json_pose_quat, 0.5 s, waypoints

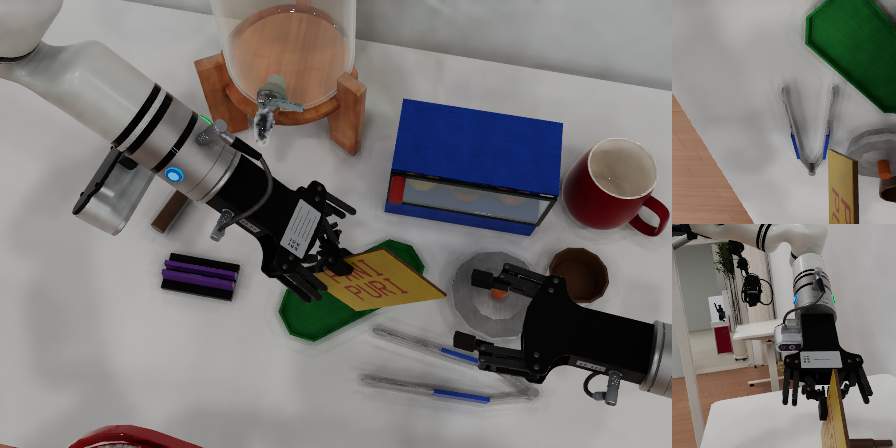R 287 -131 192, 20 96 -20, 97 -22 -10, 55. L 316 -7 193, -24 -77 -60, 97 -22 -11, 3. Camera 115 -27 754, 39 5 -92, 12 -99 0
{"right": {"position": [0.287, -0.131, 0.192], "rotation": [0.423, -0.625, -0.457, -0.471], "gripper": 0.055}, "left": {"position": [0.316, -0.007, 0.193], "rotation": [0.241, 0.683, 0.576, -0.379], "gripper": 0.003}}

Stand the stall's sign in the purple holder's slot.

{"right": {"position": [0.270, -0.158, 0.122], "rotation": [0.248, -0.714, -0.587, -0.290], "gripper": 0.059}, "left": {"position": [0.323, 0.063, 0.162], "rotation": [0.162, 0.720, 0.641, -0.210], "gripper": 0.000}}
